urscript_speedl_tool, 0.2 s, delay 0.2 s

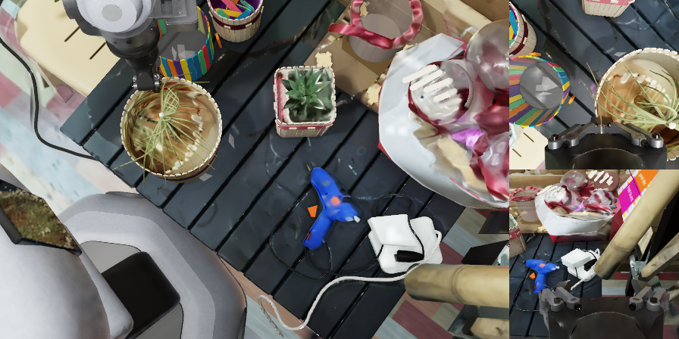R 182 917 -94, 47 62 63, 81 0 -59, 90. L -157 974 321, 2 99 -10, 12 -10 -99, 3. Camera 1115, 0 98 19, 100 0 0

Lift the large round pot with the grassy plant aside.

speedl(in_tool([0.000, 0.000, 0.000, 0.00, 0.00, 0.00]), a=5) # right
rq_move(0) # right
speedl(in_tool([-0.120, -0.078, 0.016, -0.01, -0.01, 0.00]), a=5) # left
rq_move(255) # left
